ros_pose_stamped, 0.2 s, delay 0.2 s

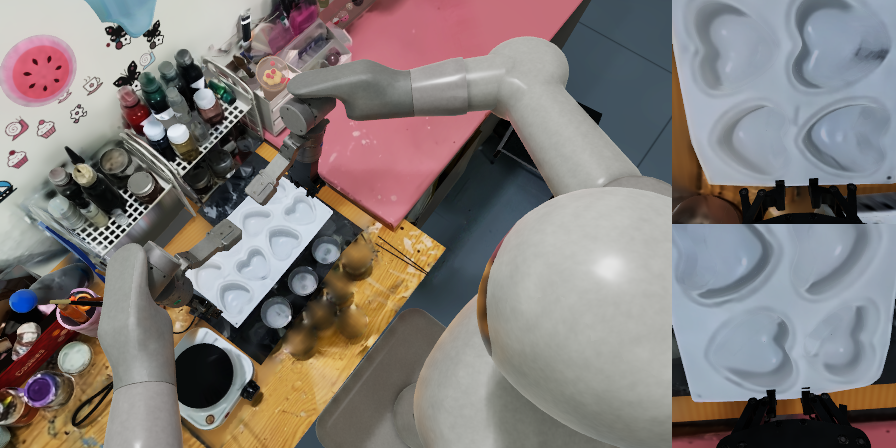R 493 -132 15, 0 15 -99, 100 2 0, 21. L 482 173 14, 1 -12 -99, -100 -6 0, 21. Camera 144 181 939, 25 -30 -92, -77 -64 0
right_pose: {position: {x: 0.4929, y: -0.1317, z: 0.0151}, orientation: {x: -0.697, y: -0.714, z: -0.052, w: 0.054}}
right_gripper: {position: 0.0212}
left_pose: {position: {x: 0.4821, y: 0.1725, z: 0.0142}, orientation: {x: 0.728, y: -0.683, z: 0.044, w: 0.041}}
left_gripper: {position: 0.0206}

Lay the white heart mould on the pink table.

right_pose: {position: {x: 0.4801, y: -0.1875, z: 0.0478}, orientation: {x: -0.695, y: -0.716, z: -0.048, w: 0.050}}
right_gripper: {position: 0.0204}
left_pose: {position: {x: 0.4688, y: 0.1019, z: 0.0461}, orientation: {x: 0.716, y: -0.689, z: 0.079, w: 0.075}}
left_gripper: {position: 0.0205}
